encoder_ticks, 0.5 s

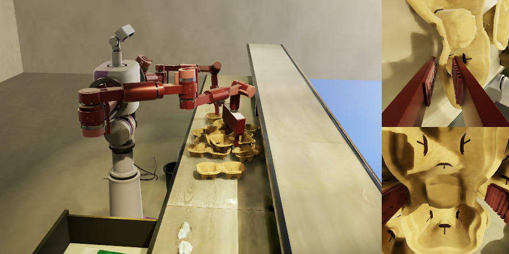R joints 0 115 -2 -28 101 81 24, 524 147 93, -4 22 -98, 45 -87 -21, 92. L joints 35 19 -36 -57 -119 92 25, 431 692 43, 11 -62 -78, -16 -78 60, 17. Camera 515 -1777 851, -10 93 -34, 99 10 0
2052,3352,2026,1734,3200,2966,2325,92,2442,2261,1639,1405,699,3092,2336,17

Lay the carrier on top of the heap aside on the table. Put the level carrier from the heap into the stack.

2051,3351,2026,1729,3200,2962,2325,83,2442,2261,1639,1405,699,3092,2336,16
